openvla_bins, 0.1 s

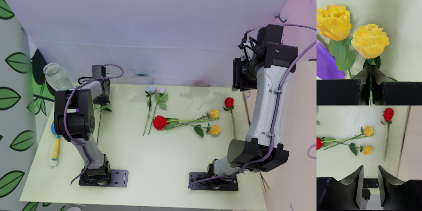R 287 -65 705, 0 6 100, 100 4 0, 26. L -287 -11 1001, -20 12 97, 98 8 19, 1. Camera 870, 0 -52 -86

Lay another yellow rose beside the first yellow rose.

128 128 128 128 128 128 75 128 128 128 128 128 128 0
